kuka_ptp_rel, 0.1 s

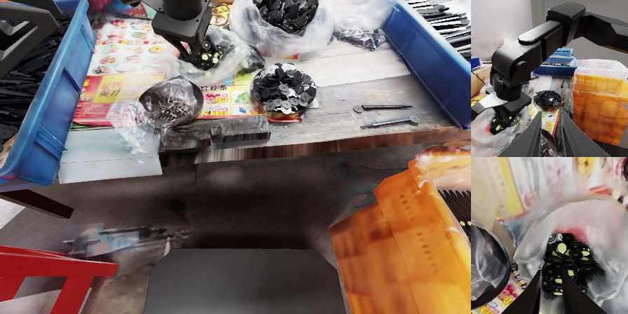R joints -105 -2 112 -79 -98 -4 65, 590 111 48, 25 5 -97, 94 -27 23, 22. L joints 76 -86 -80 118 84 -40 5, 427 207 190, 30 -95 1, -95 -30 -1, 21. Torso joints 200. Base. Camera 216 26 292, 50 1 -87, 1 -100 0

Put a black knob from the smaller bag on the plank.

R: PTP_REL {A1 1.12, A2 0.01, A3 -0.48, A4 0.00, A5 0.45, A6 -0.05, A7 0.23}
R: GRIP(23.0)
L: GRIP(21.5)
